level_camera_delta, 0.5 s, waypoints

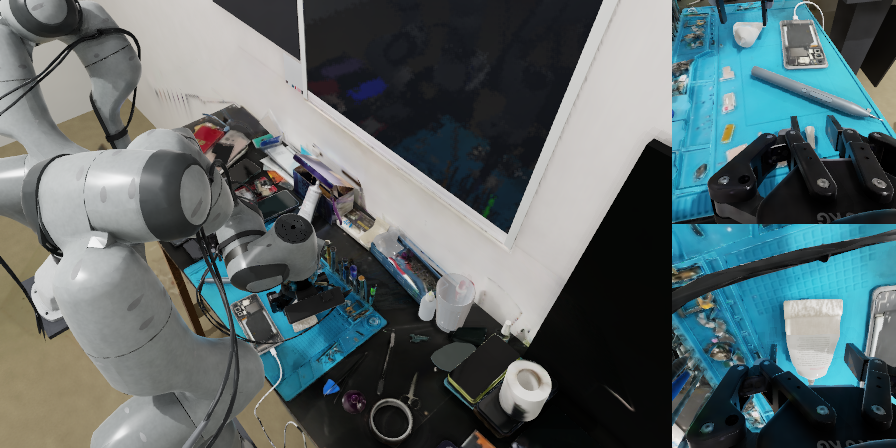R -89 1026 630, -3 99 13, -91 2 -41, 72. L -286 1025 783, 39 57 -72, -88 0 -47, 33. Camera 1057, 0 76 65, 100 0 0

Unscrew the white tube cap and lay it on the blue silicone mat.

R506415503501499500499 L467436558501500501501
